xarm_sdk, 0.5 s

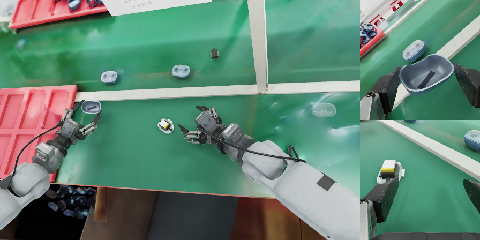R 527 51 27, 57 75 -35, 80 -61 0, 79. L 546 376 65, 92 -22 -32, -36 -81 -47, 62. Camera 145 -196 846, 39 29 -87, 12 -96 -27
right.set_servo_cartesian([527.0, 51.3, 26.9, -180.0, -69.5, 52.7])
right.set_gripper_position(673)
left.set_servo_cartesian([546.1, 376.1, 64.9, -124.1, -55.1, -74.2])
left.set_gripper_position(528)

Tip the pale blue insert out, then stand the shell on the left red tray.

right.set_servo_cartesian([527.0, 51.3, 26.8, -179.9, -69.5, 52.6])
right.set_gripper_position(671)
left.set_servo_cartesian([547.8, 452.0, 66.9, -137.2, -63.3, -53.8])
left.set_gripper_position(367)
